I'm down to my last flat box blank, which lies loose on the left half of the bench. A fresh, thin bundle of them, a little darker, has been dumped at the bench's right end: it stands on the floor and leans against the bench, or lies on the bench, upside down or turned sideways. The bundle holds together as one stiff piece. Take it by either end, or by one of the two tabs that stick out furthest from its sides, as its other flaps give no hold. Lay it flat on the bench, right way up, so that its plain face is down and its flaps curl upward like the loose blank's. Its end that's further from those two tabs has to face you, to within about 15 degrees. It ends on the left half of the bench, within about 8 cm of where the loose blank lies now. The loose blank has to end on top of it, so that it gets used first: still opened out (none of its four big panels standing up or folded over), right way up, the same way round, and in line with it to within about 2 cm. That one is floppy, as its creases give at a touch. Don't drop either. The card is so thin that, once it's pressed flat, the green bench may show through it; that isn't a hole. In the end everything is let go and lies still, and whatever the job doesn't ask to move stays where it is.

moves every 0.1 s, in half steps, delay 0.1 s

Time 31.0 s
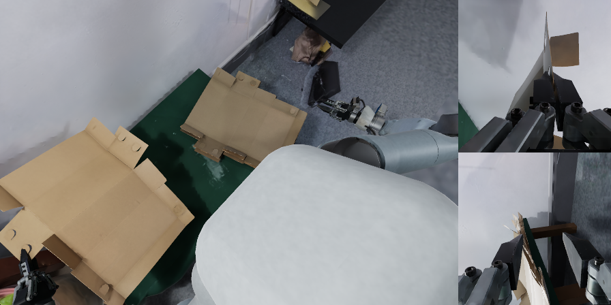C575 R597726373415521549518598488041e645630297 L385646233453501588501400501002e496648116

R412502539501480499500
R402502534500482500500
R394500529501482501500
R392500530501484501500
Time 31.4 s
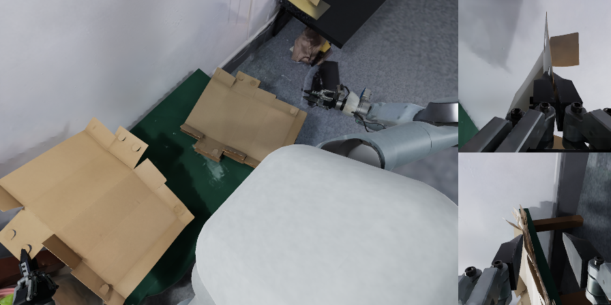C575 R578726380410520538518598491041e641633306 L385646233453501588501400501002e496648116

R392500530501484501500
R392498530500482503500
R399500529501484501500e468518553
R408502529503486500500e468518551
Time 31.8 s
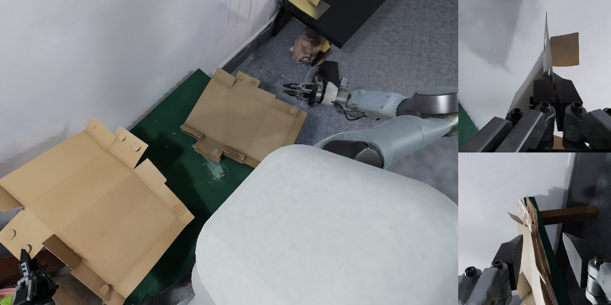C575 R556724387405517528516598494041e637637314 L385646233453501588501400501002e496648116

R426504522501488499500
R442504518501490499500
R473506512
R494508506e491502511
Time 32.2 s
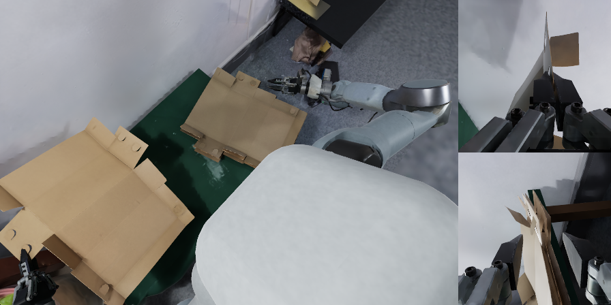C575 R543723390404516521515599496041e633640320 L385646233453501588501400501002e496648116

R506512500e497496508
R506510500
R504508501
R504508501
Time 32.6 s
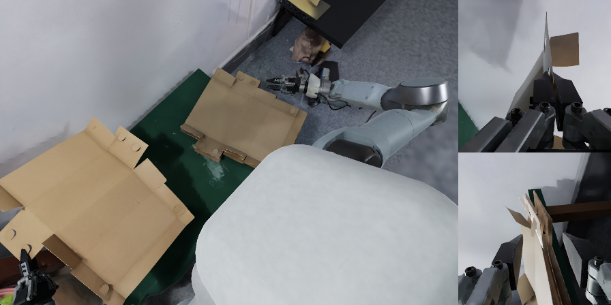C575 R543724390404517521516599495041e632640321 L385646233453501588501400501002e496648116

R503506500
R503506500
R503504500
hold
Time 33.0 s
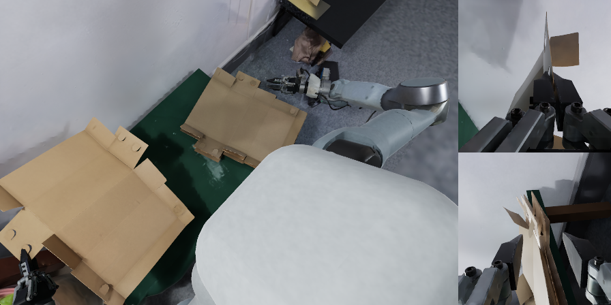C575 R544725390404517521517598496041e632642321 L385646233453501588501400501002e496648116

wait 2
R473512501500500503500
R446524505500500506500
R433518509500500506500
R435508516501500504500e474534514
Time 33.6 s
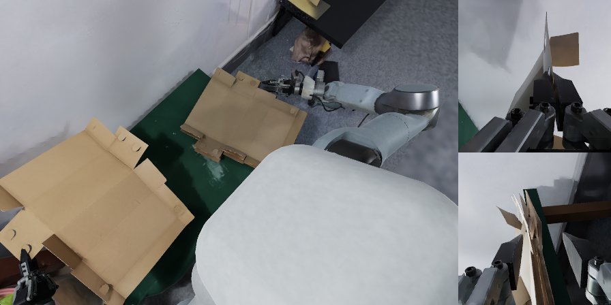C575 R536729391404516521515599495041e630647320 L385646233453501588501400501002e496648116

R445498515e479516521
R455500511
R474496505501500501460
R487494501500500503460
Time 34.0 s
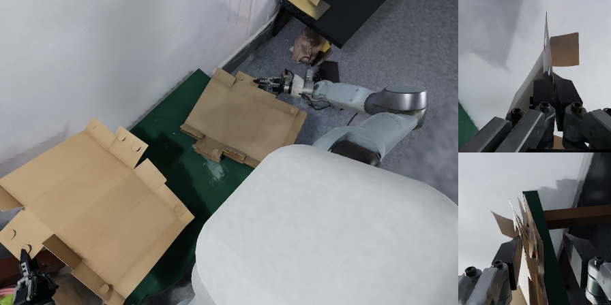C575 R528729393403515521515599496030e627651322 L385646233453501588501400501002e496648116

R496498499499500501471
R497498500499500501490
R500504497500500497495
R500506497500500497495
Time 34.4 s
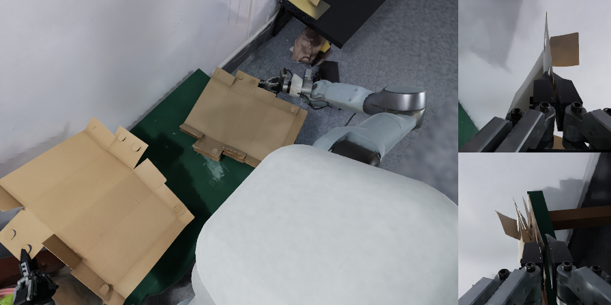C575 R527728393403514522513599496006e627651322 L385646233453501588501400501002e496648116

R501506499500500500495
R500484494501498507495
R497462489503500514495e501488507
R494448486504500518500e503482509
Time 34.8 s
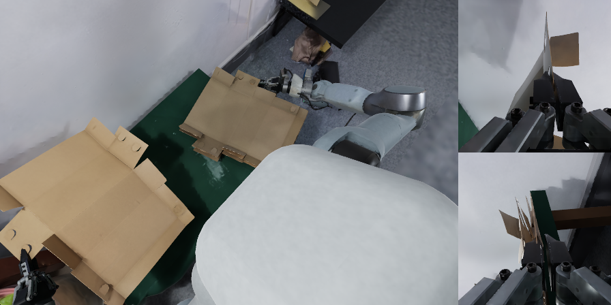C575 R527725393403509522509600497002e627651322 L385646233453501588501400501002e496648116

R493444484504498518500
R493456493501500516500
R494472503501500510500
R496482504
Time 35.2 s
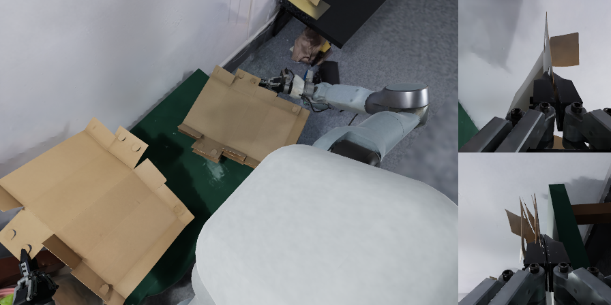C575 R527720390402503521502600499002e628649323 L385646233453501588501400501002e496648116

R496484504
R496486504
R497486503
R497488503
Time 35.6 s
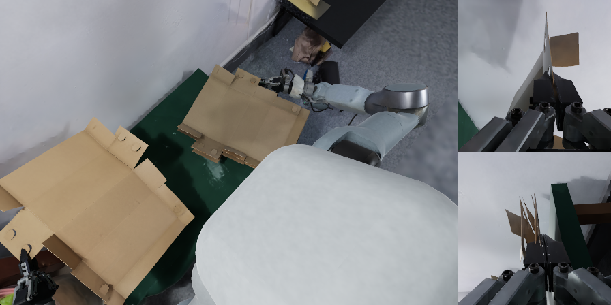C575 R526719390402501521501600499002e628650323 L385646233453501588501400501002e496648116

R499492504
R499496501
hold
hold
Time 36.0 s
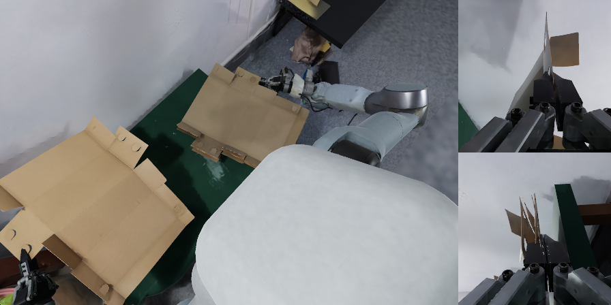C575 R526718391402500521500600499002e628649323 L385646233453501588501400501002e496648116

hold
R465496470500504497499
R433494440499506496499
R409490410497502497499
R409490410497502497499
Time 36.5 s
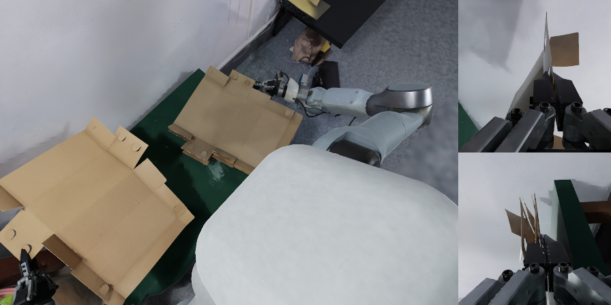C575 R516718383403503525503600499002e629648321 L385646233453501588501400501002e496648116

R409488413497502497499
R409486413496502499499e509528466
R409488413496504499499e506542458
R410486414499504499499
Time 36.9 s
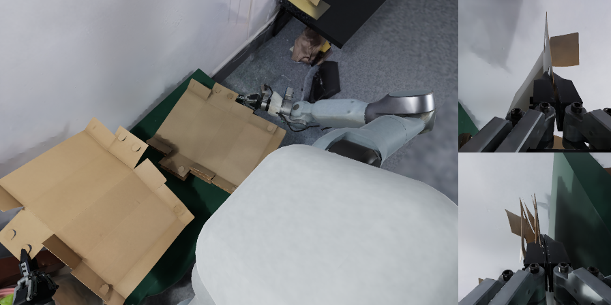C575 R499717367404507529507600497002e630651317 L385646233453501588501400501002e496648116

R409486416499504499499
R409486416499504499499
R410488414499504499499
R410488414496504499499e472576449
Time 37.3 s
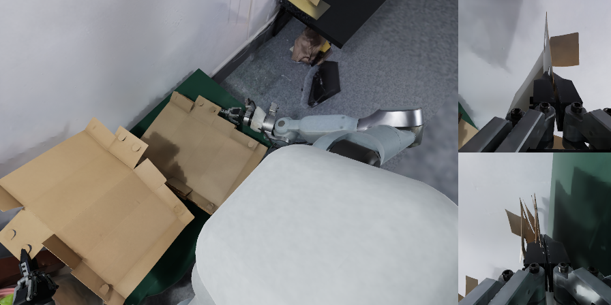C575 R482717352406510533510599497002e628663309 L385646233453501588501400501002e496648116

R409488416496504499499e464582443
R409486419497504500499
R410488420499504499499
R410490417499504499499
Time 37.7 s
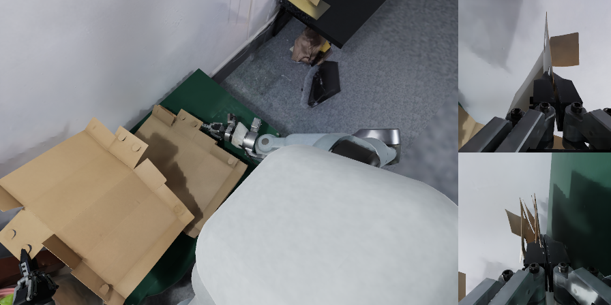C575 R465717337408514536513599495002e619678300 L385646233453501588501400501002e496648116

R414492421499504499499
R422496426499504499499e434564444
R438506443497502497499e447550449
R455520457496502496499
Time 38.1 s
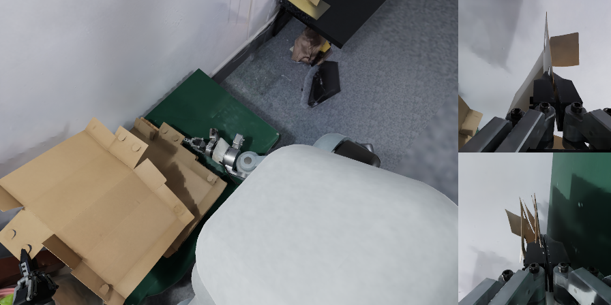C575 R450716322409515538514599494002e609689292 L385646233453501588501400501002e496648116

R476528479494502489514
R486530486493502484506
R494524494492500477509
R497522494488500473500
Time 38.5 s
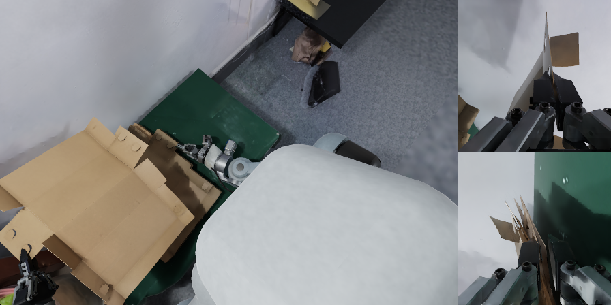C575 R447723320412528539526596488011e603693290 L385646233453501588501400501002e496648116

R499510496489500474512
R500510497490500473509
R506506494493498479509
R510500493494498486505e494504497
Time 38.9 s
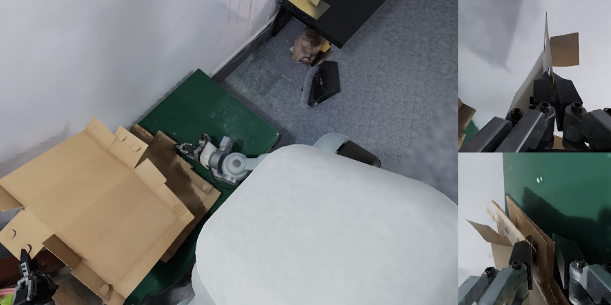C575 R447726319419546535542589481022e600694292 L385646233453501588501400501002e496648116

R530502490496500490500e517494486
R543498489497502494500
R554488501
R558476513
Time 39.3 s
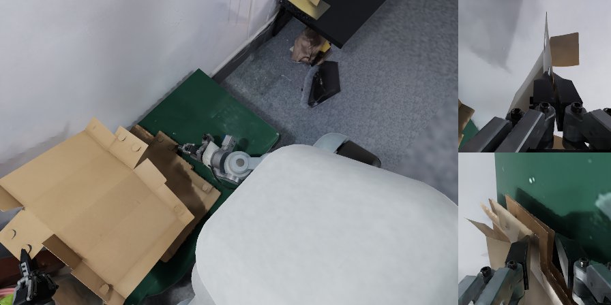C575 R454725318421551534546586479025e604691293 L385646233453501588501400501002e496648116

R556456537
R555446550
R552440564e549458519
R549442567e544458516
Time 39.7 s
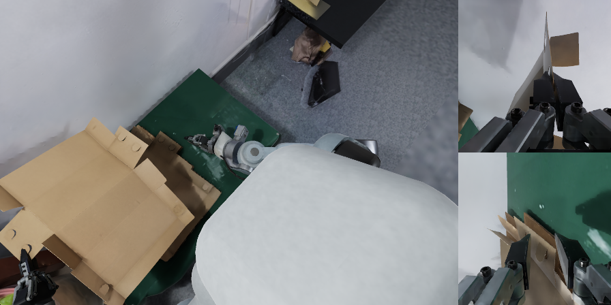C575 R464715327421551534546586479025e614684297 L385646233453501588501400501002e496648116

R542452560
R535462550
R521484524
R510496510
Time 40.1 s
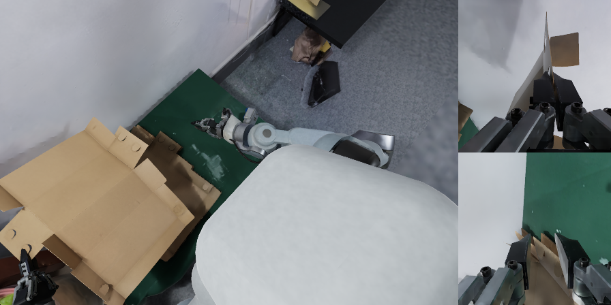C575 R470707337421550535546587480025e619678300 L385646233453501588501400501002e496648116

R503506497
R503506497
R504506499
R504504499
R501504499
hold
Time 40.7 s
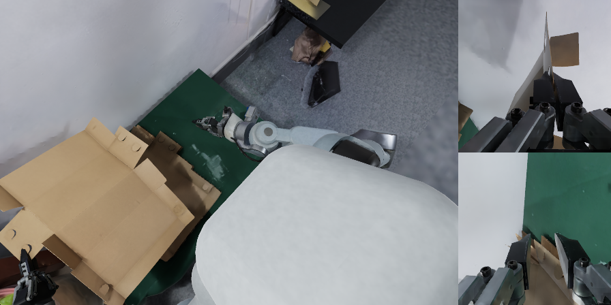C575 R470707336421551534546586479025e620678300 L385646233453501588501400501002e496648116

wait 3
L514536526496502493498
L531574551493504487498
L545592568490508484498
L545592568490508484498
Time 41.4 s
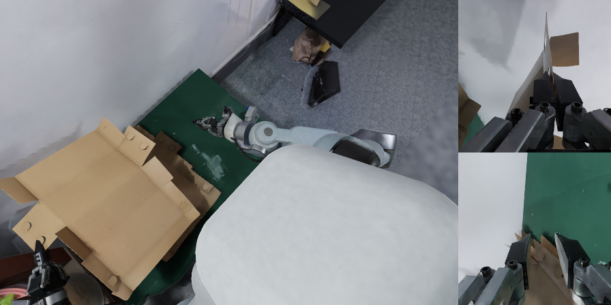C575 R470707336421551534547586480025e620678300 L389658240455508589494400506002e493648116

L536594560489506489498
L533596551487506493498
L522594534483506500498
L514594520480506505498
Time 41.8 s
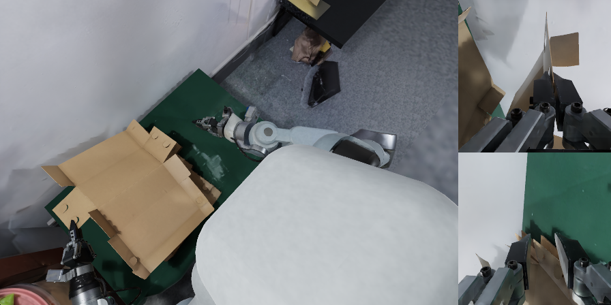C575 R470707336421551534547586480025e620678300 L395677250459519589491402516002e486648116

L504586507477504514498
L503580503477506520498
L501570501476506524498
L500566500474504525498
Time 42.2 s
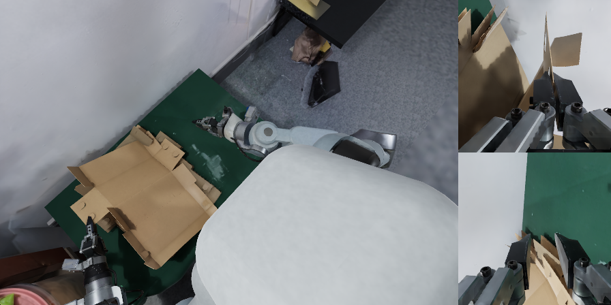C575 R470707336421551534547586480025e620678300 L396693251459528587506406533002e481648117

L501558501474504525498
L501554501476506527498
L500552500476504529498
L500550500477504531498e490512507
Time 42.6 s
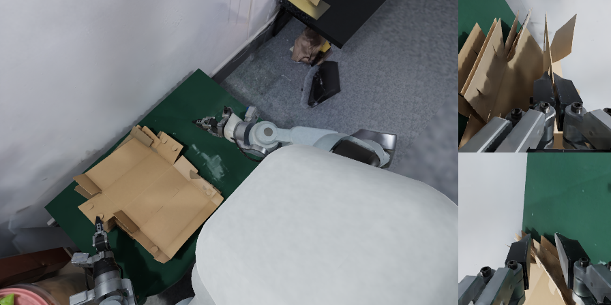C575 R470707336421551534547586480025e620678300 L395704251454534582526417549002e477648117

L504546501477504528498e493514507
L500542500480502525498
L500536500483502525498
L500534500484502524498
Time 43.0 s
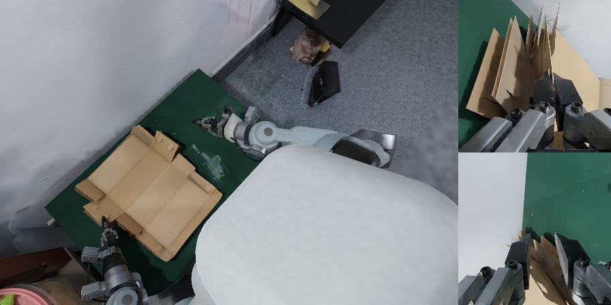C575 R470708336421551534547586480025e620678300 L395711251449536578543432560002e475650118

L503522500491500511498
L503510500
L501504499
L501504499
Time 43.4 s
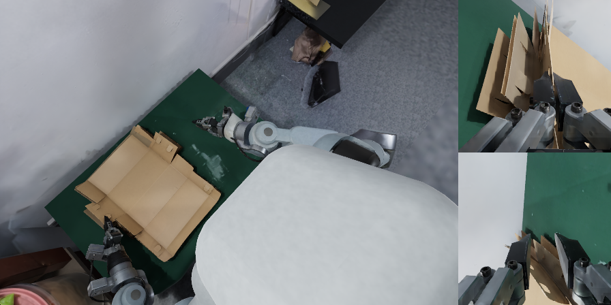C575 R470708336421551534547586480025e620678300 L395714251447536577547437562002e474651119

L501504499
L500504500
L500504500
L501504499
L500504497
hold
L504500493500500500523
L506498489500500500523
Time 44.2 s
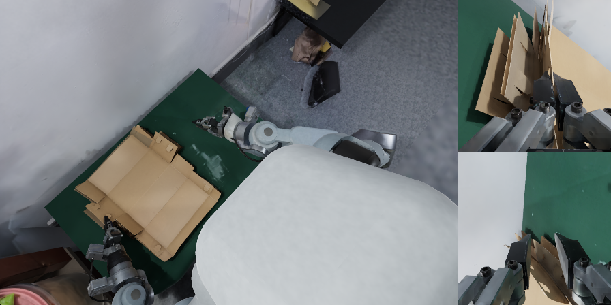C575 R470708336421551535547586480025e620678300 L396714251447537577546437562005e474650118

L513486479500500500524
L519474470501500501510
L523462461501500501505
L522452454
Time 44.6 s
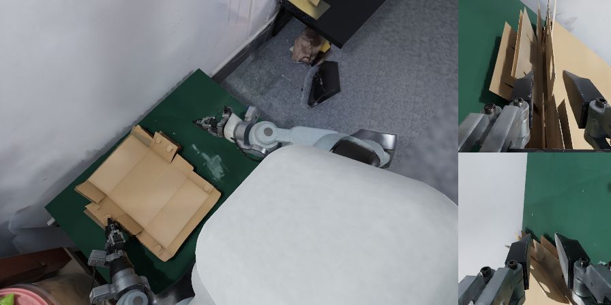C575 R470708336421551535547586480025e620678300 L400712245447537576546437563028e480644116

L513434453
L506424455
L498418460
L495420463
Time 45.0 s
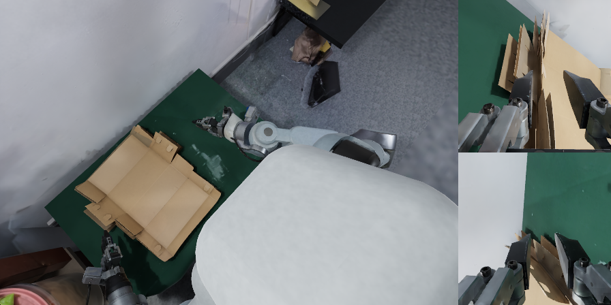C575 R470708336421551535547586480025e620678300 L402700235448538576545436562029e491634112

L493432470e555472499
L493442476e547482502
L494462489
L497480500
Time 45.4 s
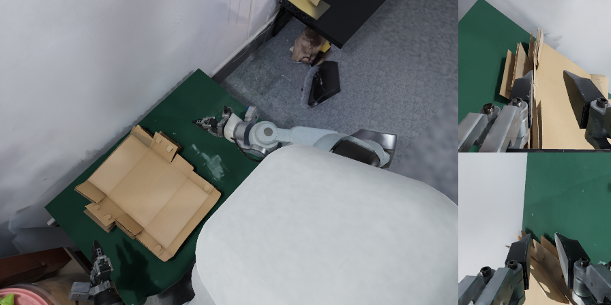C575 R470708336421551535547586480025e620678300 L401691230447537576546437563029e499629112

L500490503
L500492503
L500492503
L500492503
L499492501
L499494501
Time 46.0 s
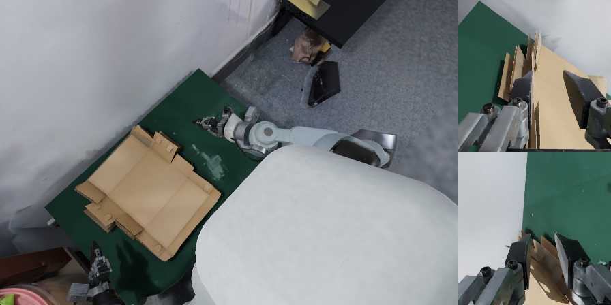C575 R470708336421551535547586480025e620678300 L401690230447537577546437562029e499629112

hold
hold
hold
hold
